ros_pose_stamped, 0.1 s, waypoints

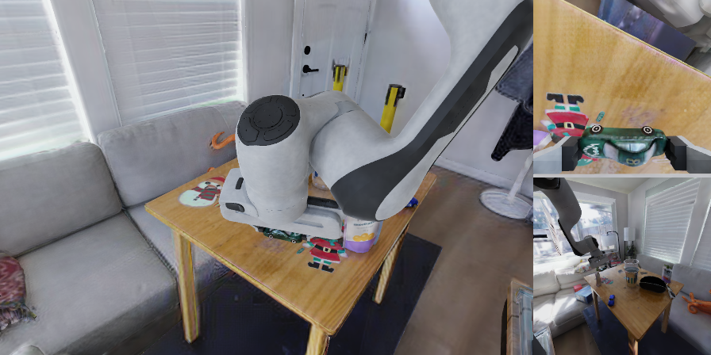R 549 220 60, 14 -40 -91, 94 34 0, 72. Camera 332 592 431, 49 -71 -52, -82 -57 1
pose: {position: {x: 0.5495, y: 0.2204, z: 0.0601}, orientation: {x: 0.559, y: 0.800, z: -0.126, w: 0.177}}
gripper: {position: 0.0722}

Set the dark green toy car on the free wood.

pose: {position: {x: 0.5588, y: 0.2270, z: 0.0215}, orientation: {x: 0.560, y: 0.800, z: -0.124, w: 0.175}}
gripper: {position: 0.0675}
